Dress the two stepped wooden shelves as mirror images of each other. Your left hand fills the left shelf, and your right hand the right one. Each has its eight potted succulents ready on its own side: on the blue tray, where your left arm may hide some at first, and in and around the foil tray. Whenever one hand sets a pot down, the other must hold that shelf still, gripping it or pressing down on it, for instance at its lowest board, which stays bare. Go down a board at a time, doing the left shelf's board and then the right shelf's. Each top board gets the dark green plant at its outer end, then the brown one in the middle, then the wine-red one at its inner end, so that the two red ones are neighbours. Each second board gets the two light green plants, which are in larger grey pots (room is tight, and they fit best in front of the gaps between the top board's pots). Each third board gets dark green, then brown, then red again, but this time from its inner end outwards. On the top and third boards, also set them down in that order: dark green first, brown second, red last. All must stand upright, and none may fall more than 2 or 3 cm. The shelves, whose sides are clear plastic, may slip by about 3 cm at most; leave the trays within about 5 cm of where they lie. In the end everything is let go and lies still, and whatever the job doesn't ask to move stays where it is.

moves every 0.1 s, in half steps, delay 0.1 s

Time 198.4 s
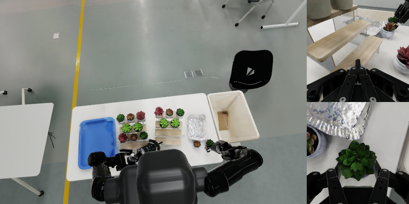C566 R605832309487594531407500463061e616712270 L513820311577542548448499585000e419754270

R500502500500500500495
R499502498500500500495
R500486494500500500488
R499472490
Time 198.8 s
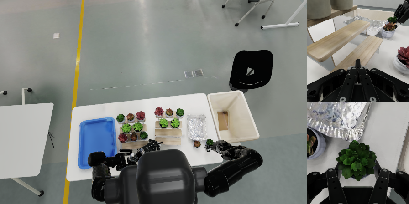C566 R605832309487594531407500463061e616712270 L513820311577542548448499585000e419754270

R491446487
R488420489
R472404495
R456396498
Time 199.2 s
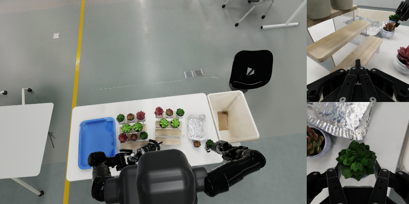C566 R603826307487594531407499463061e618707268 L513820311577542548448499585000e419754270

R449400499
R434402503 Le498504491
R423406505 Le497504490
R413410506
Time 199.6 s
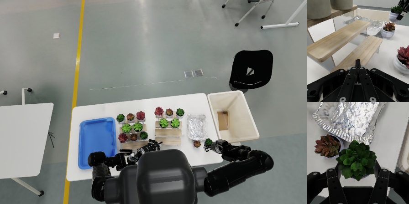C566 R598817307487594530407499463061e620700266 L513819311577542548448499585000e419754269

R402418508
R394426509
R389432508 L497504500
R411448507 L497504500
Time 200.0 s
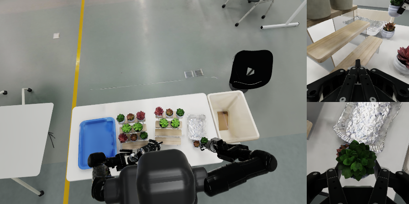C566 R586807308487594531407499463061e620696266 L513819311577542548448499585000e419755269

R406456507 L497504500
R400462507 L497502500
R389464508 L497502500
R410472506 L497504500
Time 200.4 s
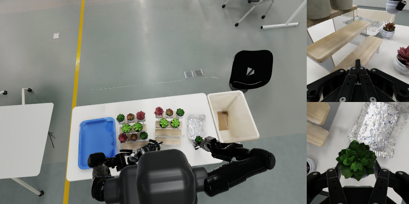C566 R575803309487594531407499463061e619697269 L513819311577542548448499585000e419755268

R404474508 L497504500
R400478509e456518577 L497502500
R388478511e412476631 L497504500
R411482507 L497504500
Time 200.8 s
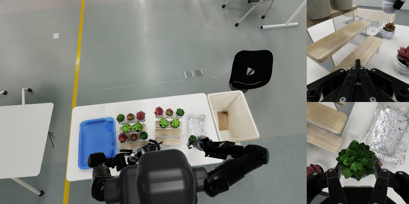C566 R563801310486594531407499463061e615699277 L513819311577542548448499585000e419755268

R411486507 L497504500
R413488509e357440638 L497502500
R403488512e336440635 L497502500
R428490511502502493490 L497504500
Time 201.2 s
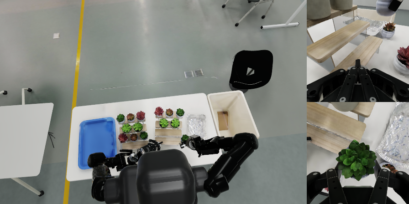C566 R550800310484594530407496463061e603696290 L513819311577542548448499585000e419755268

R428492517503502492490 L497504500
R423492521505502493490e360464570 L497504500
R406494523503502495490 L497504500
R395496525 L497502500
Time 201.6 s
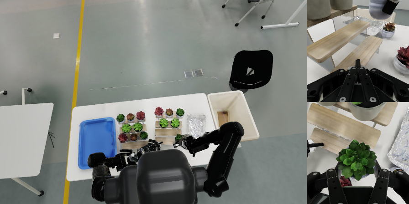C566 R540799311486594530407498463061e587693301 L513819311577542548448499585000e419755268

R386498524e354486541 L497502500e497504490
R380500523e354488530 L497504500e497504490
R373500527 L497504500
R376502527 L497504500
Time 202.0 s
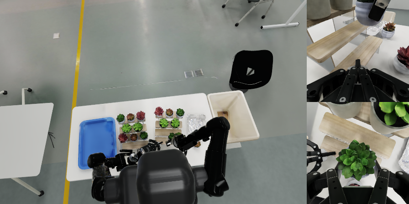C566 R529800313488595530407500463061e574692306 L513819311577542548448499585000e419755268

R386504527 L497504500
R406502523e392488500 L496504501
R422506522e401484495 L496504501
R436506523 L496502501
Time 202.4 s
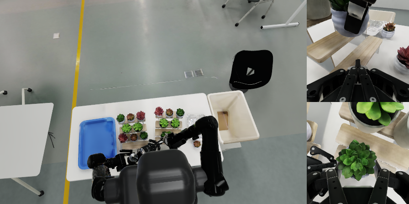C566 R517801316488594530407499463061e561692307 L513819311577542548448499585000e419755267

R450510525 L496502501
R459508522 L496504501
R467508520e448492492 L496504501
R477508520e455490491 L496504501
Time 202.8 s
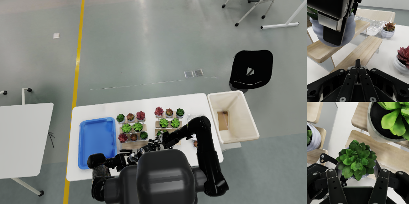C566 R510802318487594530407499464061e552691307 L513819311577542548448499585000e419755267

R484508519 L496504501
R490508519 L496504501
R494508521 L496504501
R496508520 L496502501
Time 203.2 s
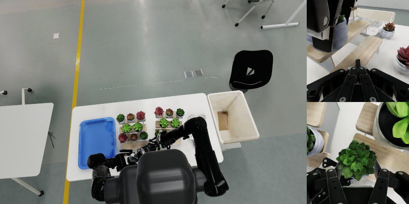C566 R507803320487594530407499464061e548691306 L513819311577542548448499585000e419755267

R499508517 L496504501
R500506513 L496504501
R502504509 L496504501
R504504505 L496504501
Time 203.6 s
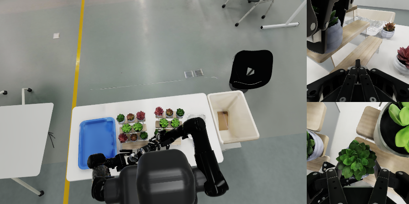C566 R507804322487594531407499463061e547692306 L513819311577542548448499585000e419755267

R505502503 L496502501
R505500503 L496502501
R504500502 L496504501
L496504501
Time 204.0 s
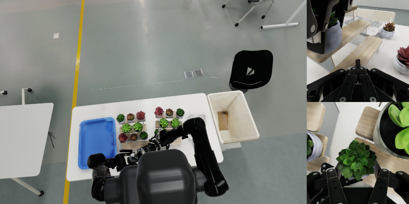C566 R507805322487594531407500463061e547692306 L513819311577542548448499585000e419755267

L496504501
L496504501
L496504501
R499502508 L496502501
R499506514503500500490 L496502501
R497508518 L496504501
R497512518 L496504501
R498510513 L496504501
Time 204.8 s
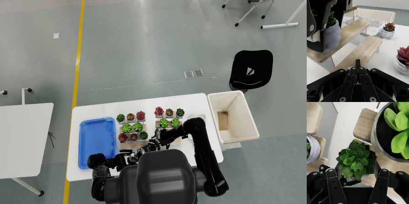C566 R507805324488594532407500464061e547692306 L513819311577542548448499585000e419755267

R497510508 L496504501
R497508505 L496504501
R497506503 L496504501
R497504500500498500514 L496504501
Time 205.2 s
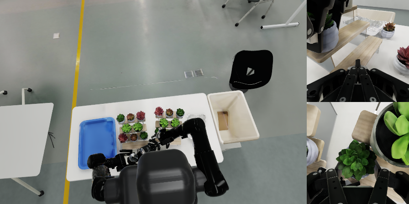C566 R507806325488594532407500464061e547693306 L513819311577542548448499585000e419755267

R497502500500498500509 L496502501
R497502500500498500506 L496502501
L496504501
L496504501
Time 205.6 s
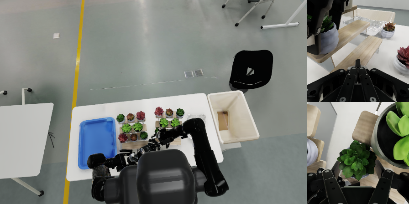C566 R507806325488594532407500463070e547693306 L513819311577542548448499585000e419755267

L496504501
R502484493 L496504501
R505470488 L496502501
R510454481 L496502501
R514438480 L496504501
